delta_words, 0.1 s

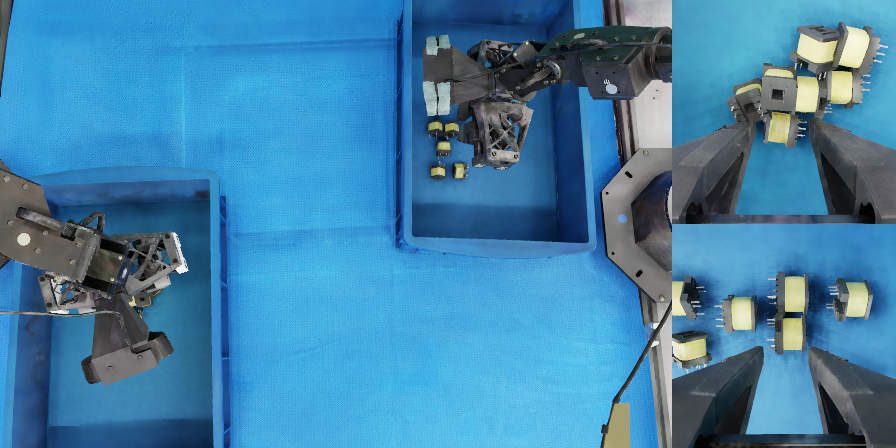R 198 766 295, -27 96 0, 0 0 100, 24. L -219 772 89, 0 100 -1, -94 0 -35, 29. Camera 802, 4 98 21, 100 -4 0

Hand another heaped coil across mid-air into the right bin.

R left 2 up 2 away 1 tipleft 1 close 1 L away 1 tipaway 0 open 1
